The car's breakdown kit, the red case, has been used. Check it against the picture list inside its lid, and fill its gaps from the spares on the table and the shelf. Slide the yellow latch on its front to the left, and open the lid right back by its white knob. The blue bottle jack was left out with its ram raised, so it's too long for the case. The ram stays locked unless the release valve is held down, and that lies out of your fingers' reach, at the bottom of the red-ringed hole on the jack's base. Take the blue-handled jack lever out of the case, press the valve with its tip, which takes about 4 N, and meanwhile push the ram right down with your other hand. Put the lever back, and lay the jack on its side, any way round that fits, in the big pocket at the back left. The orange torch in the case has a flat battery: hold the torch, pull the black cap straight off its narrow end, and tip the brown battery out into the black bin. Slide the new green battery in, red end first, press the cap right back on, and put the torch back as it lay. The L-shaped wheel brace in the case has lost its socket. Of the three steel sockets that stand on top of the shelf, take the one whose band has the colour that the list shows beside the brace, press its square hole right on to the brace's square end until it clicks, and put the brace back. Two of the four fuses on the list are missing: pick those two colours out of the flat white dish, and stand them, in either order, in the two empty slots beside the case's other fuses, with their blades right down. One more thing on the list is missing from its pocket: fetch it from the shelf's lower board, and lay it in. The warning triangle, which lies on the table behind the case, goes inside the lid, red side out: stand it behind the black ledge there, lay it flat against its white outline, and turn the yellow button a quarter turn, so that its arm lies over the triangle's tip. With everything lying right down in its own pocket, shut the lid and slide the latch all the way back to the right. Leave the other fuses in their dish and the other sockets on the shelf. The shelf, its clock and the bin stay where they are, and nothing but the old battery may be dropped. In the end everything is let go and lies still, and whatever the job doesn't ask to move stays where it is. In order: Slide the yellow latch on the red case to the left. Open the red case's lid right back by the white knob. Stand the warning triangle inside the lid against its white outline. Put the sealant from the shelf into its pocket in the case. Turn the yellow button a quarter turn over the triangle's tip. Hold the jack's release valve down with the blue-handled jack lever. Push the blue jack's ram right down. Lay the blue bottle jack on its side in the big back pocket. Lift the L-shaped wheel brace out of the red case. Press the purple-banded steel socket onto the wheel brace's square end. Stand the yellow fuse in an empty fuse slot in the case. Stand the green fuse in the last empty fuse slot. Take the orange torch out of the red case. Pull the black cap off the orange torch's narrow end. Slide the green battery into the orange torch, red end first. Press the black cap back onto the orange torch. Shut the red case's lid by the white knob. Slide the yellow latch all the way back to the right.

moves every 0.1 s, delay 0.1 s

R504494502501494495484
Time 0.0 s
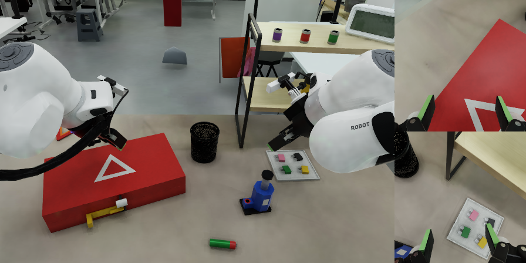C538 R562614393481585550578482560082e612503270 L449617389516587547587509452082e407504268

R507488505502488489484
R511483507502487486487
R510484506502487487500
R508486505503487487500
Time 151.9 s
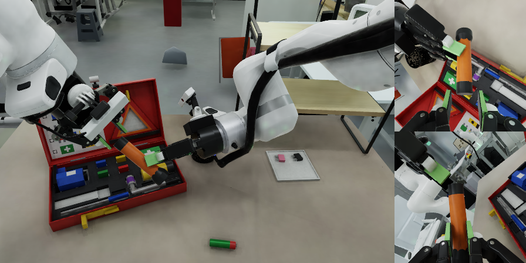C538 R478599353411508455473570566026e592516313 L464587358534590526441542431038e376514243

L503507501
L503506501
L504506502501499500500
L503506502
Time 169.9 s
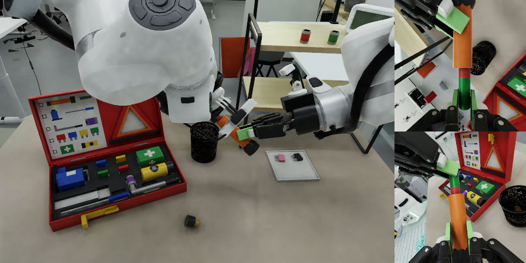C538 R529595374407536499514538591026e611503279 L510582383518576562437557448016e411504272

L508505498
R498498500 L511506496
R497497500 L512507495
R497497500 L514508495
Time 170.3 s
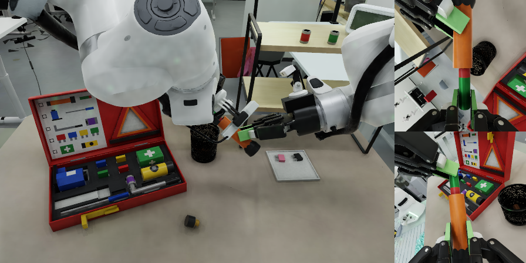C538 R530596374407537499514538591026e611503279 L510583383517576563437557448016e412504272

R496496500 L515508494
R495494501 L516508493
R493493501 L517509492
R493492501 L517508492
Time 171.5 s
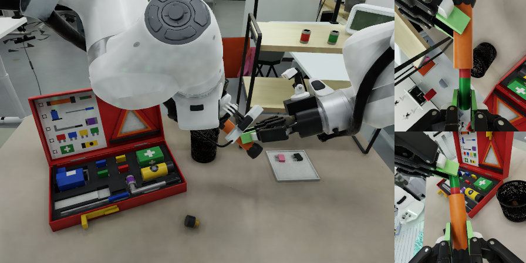C538 R531597374407538499515538591026e612503279 L512585383516576563437557448016e413504273

R491491501 L515506492499502498490
R491491501 L515507492498502498490
R491491501 L515507492498502498490
R491491501 L515507492498502498490
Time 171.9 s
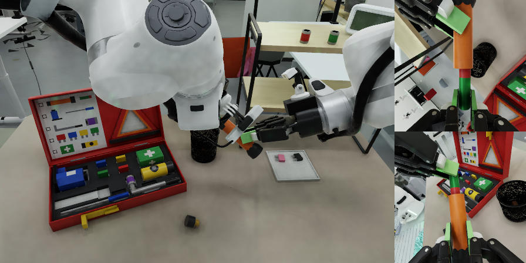C538 R531597374407538499515538591026e612503279 L512585383516576563437557448016e413504273

R491490501 L515506492499502498490
R491490501 L511504494499502497490
R491491501 L507503497499502497490
R491491501 L504502498499503497490
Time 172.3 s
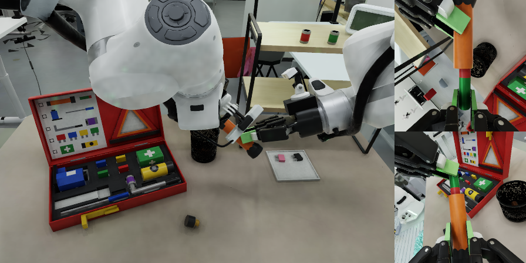C538 R531596374407537500515538591026e612503279 L512584383517575563438558448016e413504273

R491493500 L502502499498502498490
R495495501 L500502500
R504504500 L494498506
R504503499 L493498505500501499490
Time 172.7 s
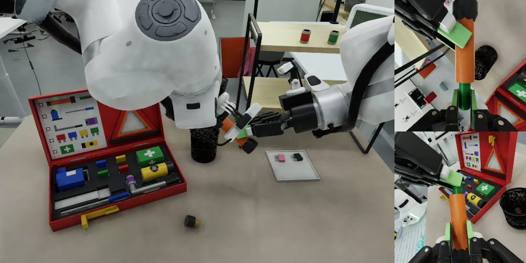C538 R528594374407536499514539591026e611503279 L512584383520576562438558448016e412504273

R501502499 L494498504
L495499503
L497500503
L499501502
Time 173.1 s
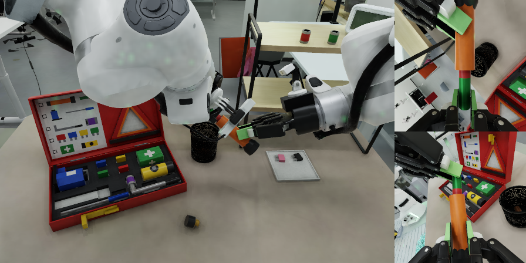C538 R529594374407536499514539591026e611503279 L510583384521576562438559448016e411504272

hold
hold
hold
hold
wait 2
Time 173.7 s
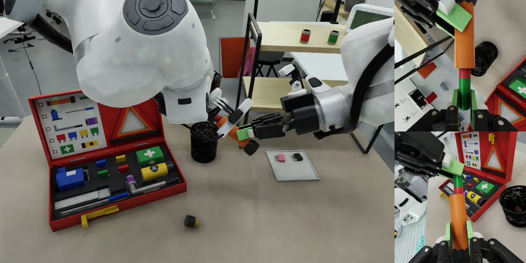C538 R529595374407536499514538591026e611503279 L509583384521576562438559448016e411504272

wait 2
L498497498501498501490
L496495497503495501490
L498497496503496501490
L500500498
L501504500
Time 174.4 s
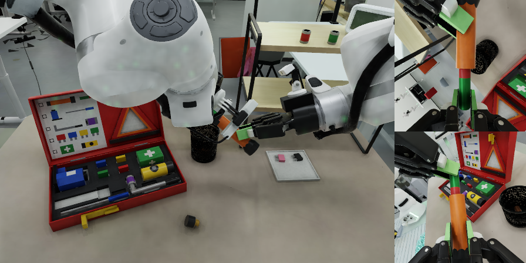C538 R529595374407536499514538591026e611503279 L510582383518574564439560448016e411504272

L503504499
L504503498
L504502499
L502501500
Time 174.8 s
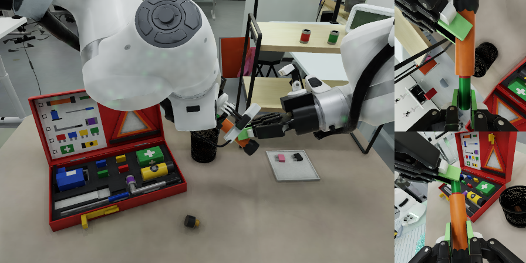C538 R528595374407536499514538591026e611503279 L512584382518574564439560448016e412504273

hold
L497499501
L497499501
hold
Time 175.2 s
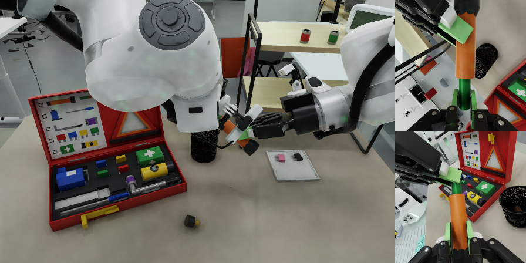C538 R528595374407536499514538591026e611503279 L512584383518574564439560448016e412504273

hold
L502503498
L505504497
L507505497
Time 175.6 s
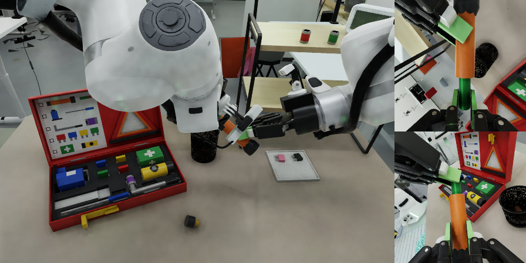C538 R528595374407536499514539591026e611503279 L512585382518574565439560448016e413504273

L507504498
L506504498
L506504498
L505503499
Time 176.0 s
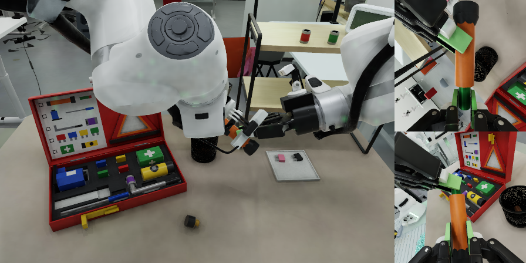C538 R528595374407536499514538591026e611503279 L515586381518574565439560448016e414504274

L503502500
hold
hold
hold
L500500500499500500514
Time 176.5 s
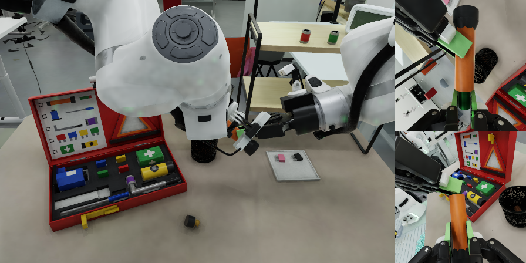C538 R529595374407536499514538591026e611503279 L515587381518574565439560448016e414504274

L500500500499500500513
L500499500500500500513
L500499500500500501507
L491492501
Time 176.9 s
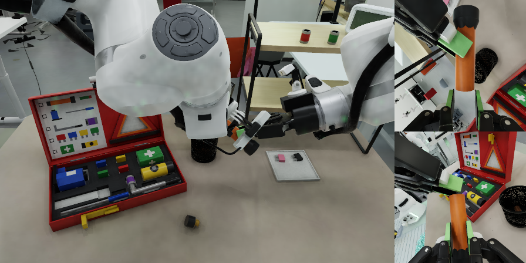C538 R529595374407536499514538591026e611503279 L515586381517574564439560447030e413504273

L483484502
L476482500498499499510
L477488495496498498510
L487506488492496496509
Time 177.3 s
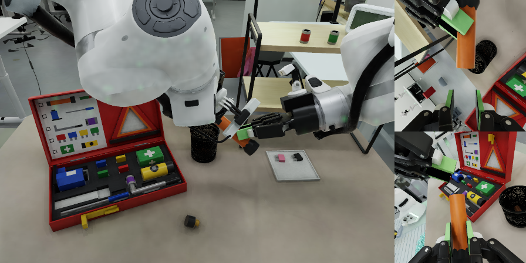C538 R529595374407536499514538591026e611503279 L508581381517576563441559445039e410504270

L494519484489493495500
L498526481487493495500
L498523483488493494500
L497522483488493494500
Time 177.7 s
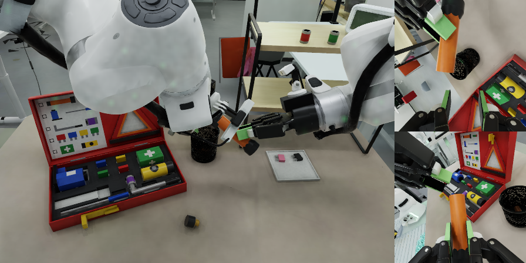C538 R529595374407536499514538591026e611503279 L506589374517584552452553430040e408504269

L497524482488493494500
L498523482488493494500
L497523483488493494500
L498523483488493494500
